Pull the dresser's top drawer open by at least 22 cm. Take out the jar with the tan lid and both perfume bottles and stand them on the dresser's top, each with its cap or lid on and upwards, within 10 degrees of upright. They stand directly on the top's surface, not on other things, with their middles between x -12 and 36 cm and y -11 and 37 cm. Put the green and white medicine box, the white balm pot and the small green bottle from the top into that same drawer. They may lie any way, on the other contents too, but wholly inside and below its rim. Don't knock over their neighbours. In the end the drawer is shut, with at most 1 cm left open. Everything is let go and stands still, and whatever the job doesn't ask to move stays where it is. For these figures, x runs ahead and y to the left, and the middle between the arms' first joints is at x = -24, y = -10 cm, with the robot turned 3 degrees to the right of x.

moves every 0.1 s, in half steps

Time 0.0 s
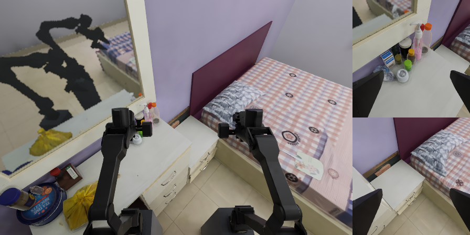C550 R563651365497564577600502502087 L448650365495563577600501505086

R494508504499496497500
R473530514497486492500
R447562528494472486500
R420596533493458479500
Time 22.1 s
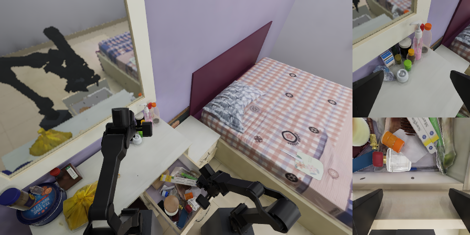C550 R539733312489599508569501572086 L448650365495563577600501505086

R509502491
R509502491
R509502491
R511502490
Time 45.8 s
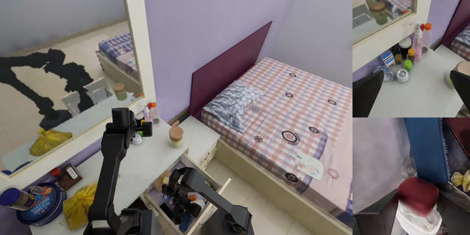C550 R522771298545583466435556551044 L448650365495563577600501505086

R502500501500500500485
R500500500500500500485
R500500500500500500485
R497500501500500500492
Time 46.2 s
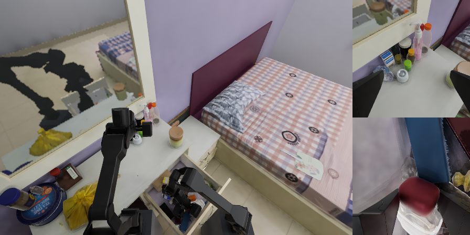C550 R522771298545583466435556551042 L448650365495563577600501505086

R500500500500500500492
R499500502500500500492
hold
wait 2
R496496494496500503490
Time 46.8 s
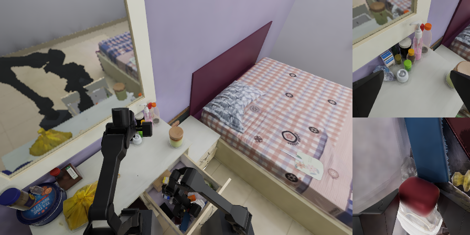C550 R522771298545583466435556551042 L448650365495563577600501505086

R492492489493500505490
R486486482489500508490
R484484481488502512490
R491486482489502508490
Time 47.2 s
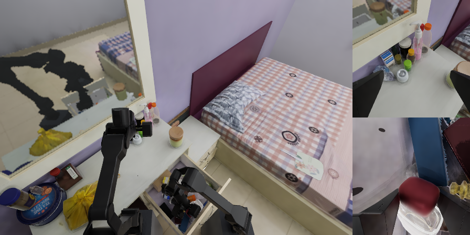C550 R520769295540583460432556548041 L448650365495563577600501505086

R492484485489504510490
R488478488488506512490
R490482489489506510490
R489480490494504508490
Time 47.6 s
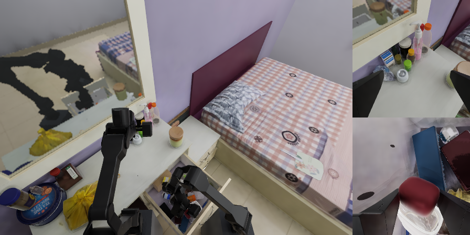C550 R517765293532583453430554547041 L448650365495563577600501505086

R492476489495504506490
R494478490496504505490
R494478490498504499490
R493476492503502495490
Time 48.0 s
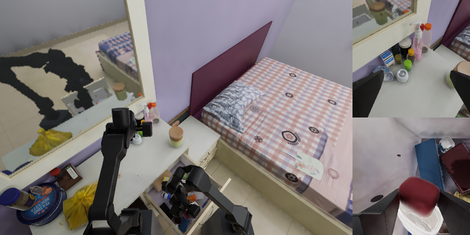C550 R515761292529582452430553548041 L448650365495563577600501505086

R495478491503502495490
R497478492503500493490
R496474494507500490490
R495476496507498490490
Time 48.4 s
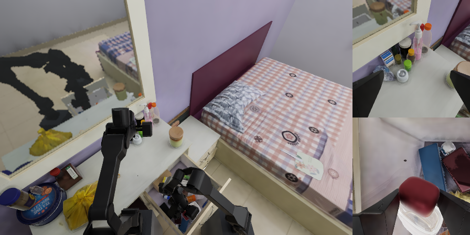C550 R514757290534582455433555550041 L448650365495563577600501505086

R499476497509498486490
R500474500510498483490
R500476500511498486490
R502480501508498488490
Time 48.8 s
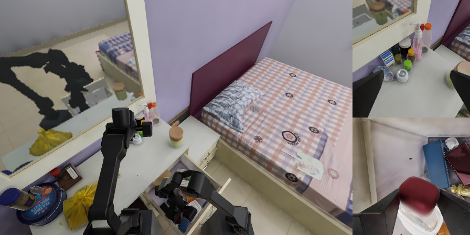C550 R514752290542582461437558552041 L448650365495563577600501505086

R502482501508500488490
R502488501506500492490
R502494501
hold
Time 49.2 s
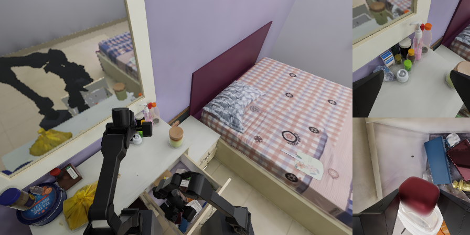C550 R514750290546581464440558554041 L448650365495563577600501505086

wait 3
R497496501
R492492507504504506490
R481482517513510515490
R473472529519514520490
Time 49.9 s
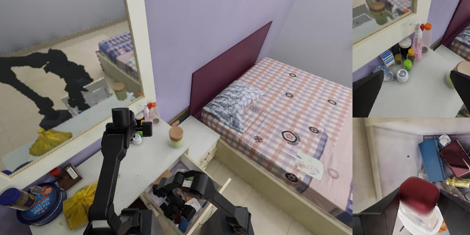C550 R511748292539586466438552559041 L448650365495563577600501505086

R467460535523518526490
R461450544526522533490
R459440549531528537490
R459428553533532542490
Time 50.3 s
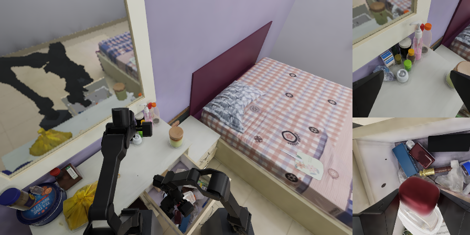C550 R503737301513597480441524577041 L448650365495563577600501505086

R463418558534536545490
R467408560534538550490
R473400560533540551490
R482394560531540555490
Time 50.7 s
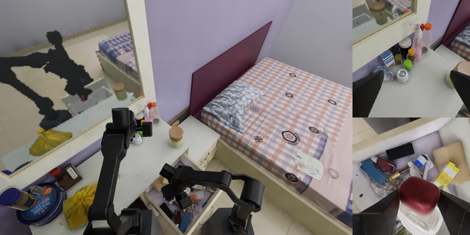C550 R497720313477597504462487592041 L448650365495563577600501505086

R492392554529540556490
R501390549527538555490
R509392542525538554490
R516396536523534553490
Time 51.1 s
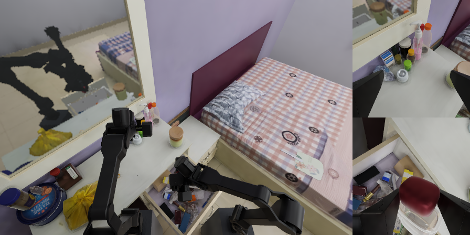C550 R497699322448579532498462592041 L448650365495563577600501505086

R522404528520530550490
R524414525518526546490
R523426518514522540490
R521440512511518532490
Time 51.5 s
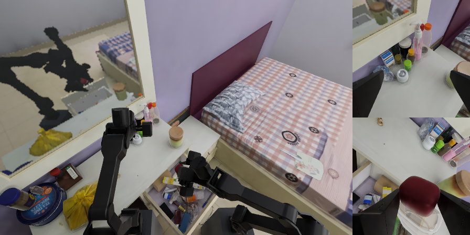C550 R500683327435557550526455585041 L448650365495563577600501505086

R516454508508512524490
R509474504506508514490
R504486502503502508490
hold
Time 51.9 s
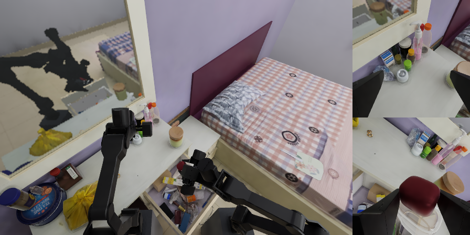C550 R502678328433549555534454582041 L448650365495563577600501505086

hold
hold
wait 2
R497500507499504502490
R482498518497508507490
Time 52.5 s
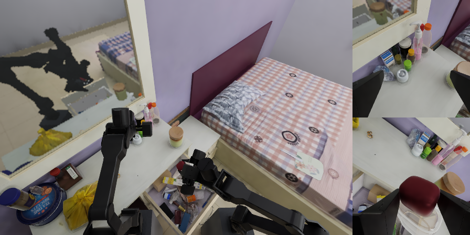C550 R501678328433549556535455582041 L448650365495563577600501505086

R466496539493514514490
R453496557490520522490
R444502571489524528490
R438512579487528532490
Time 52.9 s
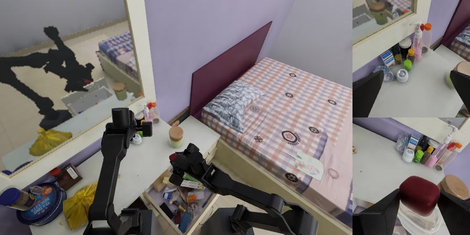C550 R491679340434543562553468578041 L448650365495563577600501505086

R437522585485528535490
R441530585486528538490
R448538577487526536490
R457544566488524534490
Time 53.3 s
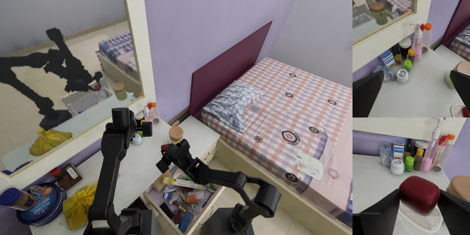C550 R480686356438534571573490568041 L448650365495563577600501505086

R465542554490518531490
R477536542491514523490
R486522524496508513490
R495506511499504506490
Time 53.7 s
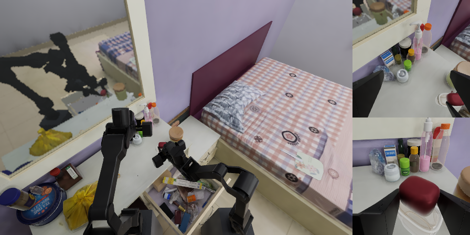C550 R476692363441529575579503561041 L448650365495563577600501505086

hold
hold
hold
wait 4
R500504500 L500498500500500500460
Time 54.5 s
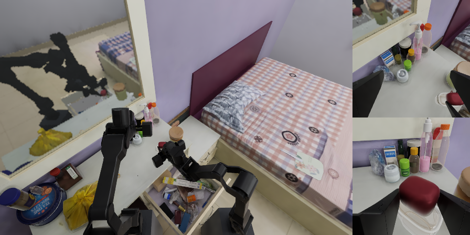C550 R476692364441528575579503561041 L448650365495563577600501505079

R500506500 L500502500500500500460
R501508498 L500500500500500500471
R501510498 L500502500500500500493
R500510500 L500498500500500500508
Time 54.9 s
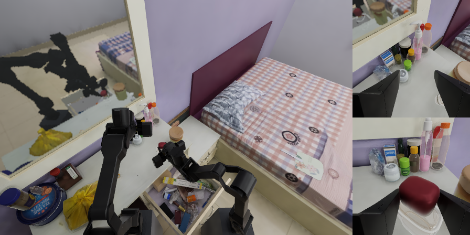C550 R476693364441528575579504561041 L448650365495563577600501505043

R502510501
R500510500
R500510500
R500510500
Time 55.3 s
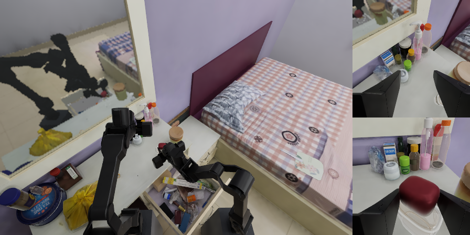C550 R476695364441528575579504561041 L448650365495563577600501505042

R501508498
R502508501
R500508500
R501506498
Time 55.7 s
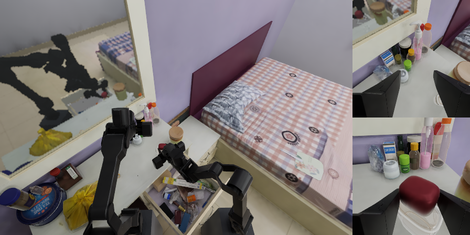C550 R476696364441528575579504561041 L448650365495563577600501505042

hold
R501502498498500499525
R500500500500500500525
R502500501500500500517
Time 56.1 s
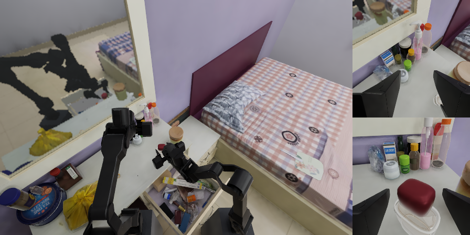C550 R476696364440528575579504561067 L448650365495563577600501505042

R501504498
R502504501
R500502500
hold
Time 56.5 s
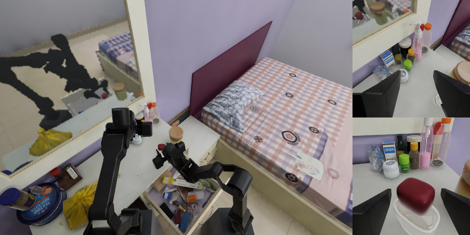C550 R476696364441529575579503561064 L448650365495563577600501505042

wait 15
R506496496503498495500
R521488484507492481500
R539480465512484466500
R554478453515478456500
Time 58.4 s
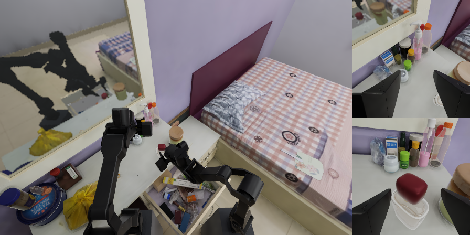C550 R481693359440534573574488567064 L448650365495563577600501505042

R559484446515476454500
R551492449513478460500
R534496465509486473500
R516498485504494491500
